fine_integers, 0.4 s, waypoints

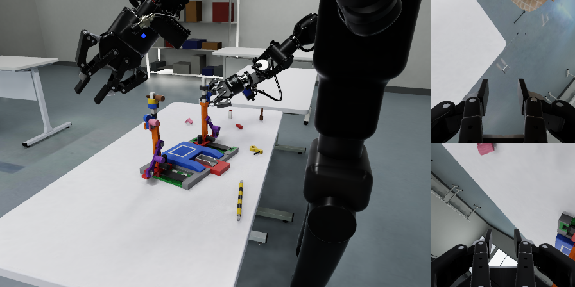R 514 -189 126, 73 50 -46, -67 46 -58, 33. L 452 472 327, 53 39 -75, 39 67 63, 37. Camera 28 912 470, 34 -85 -40, -93 -37 0
51354,-18916,12579,-12437,16328,-705,3322,45238,47236,32679,7975,24811,7978,3738

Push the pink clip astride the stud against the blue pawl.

53099,-20938,9277,-8068,19108,-548,3442,45237,47243,32684,7979,24808,7977,3778
